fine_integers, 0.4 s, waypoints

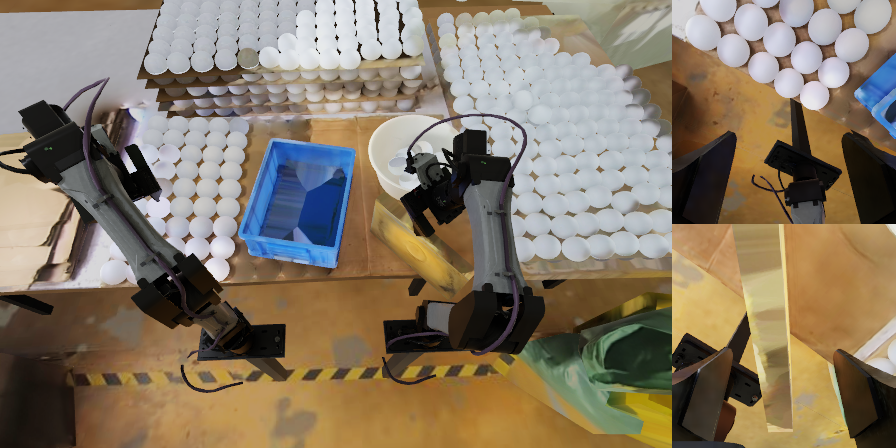R 221 -229 207, 32 26 -91, 60 -80 -2, 86. L 215 405 312, 40 22 -89, 49 -87 0, 87. Camera -180 11 911, 49 -2 -87, -4 -100 1
22139,-22876,20710,-27799,-9273,-5909,8624,21523,40486,31242,-28509,-7419,-6882,8700

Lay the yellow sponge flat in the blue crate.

21278,-22784,20585,-27519,-10020,-6129,8700,21511,40437,31239,-28544,-7324,-6891,8700
